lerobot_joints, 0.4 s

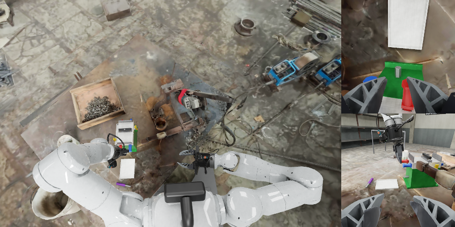R joints -17 -11 -31 -130 48 -20 15, 232 -20 200, 16 96 -25, 99 -16 0, 42. L joints 120 63 -66 -124 34 -10 11, 295 314 141, 16 -17 -97, -1 98 -17, 27. Camera 51 39 1213, 41 -2 -91, -5 -100 -1
{"right_j1.pos": -16.8, "right_j2.pos": -10.6, "right_j3.pos": -31.3, "right_j4.pos": -130.4, "right_j5.pos": 47.5, "right_j6.pos": -20.3, "right_j7.pos": 15.0, "right_grip.pos": 54, "left_j1.pos": 119.6, "left_j2.pos": 63.1, "left_j3.pos": -66.1, "left_j4.pos": -124.2, "left_j5.pos": 34.1, "left_j6.pos": -9.6, "left_j7.pos": 11.3, "left_grip.pos": 35}

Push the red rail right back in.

{"right_j1.pos": -16.8, "right_j2.pos": -10.6, "right_j3.pos": -31.3, "right_j4.pos": -130.4, "right_j5.pos": 47.5, "right_j6.pos": -20.3, "right_j7.pos": 15.0, "right_grip.pos": 53, "left_j1.pos": 119.9, "left_j2.pos": 63.2, "left_j3.pos": -66.8, "left_j4.pos": -123.3, "left_j5.pos": 33.7, "left_j6.pos": -9.8, "left_j7.pos": 11.4, "left_grip.pos": 36}
